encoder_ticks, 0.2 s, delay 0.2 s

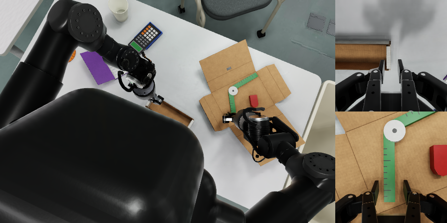R joints 51 -25 -10 67 94 -22 13, 348 -223 15, 26 16 -95, 51 -86 0, 44. L joints -92 -2 43 -87 5 -5 33, 250 105 71, -1 -3 -100, 10 99 -3, 25. Camera 89 -55 1047, 15 7 -99, 44 -90 0
2626,1759,1934,2810,3115,1803,2195,44,1002,2028,2533,1058,2110,1989,2419,25

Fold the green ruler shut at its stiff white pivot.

2630,1757,1934,2809,3117,1799,2193,42,1002,2028,2533,1058,2110,1989,2419,26
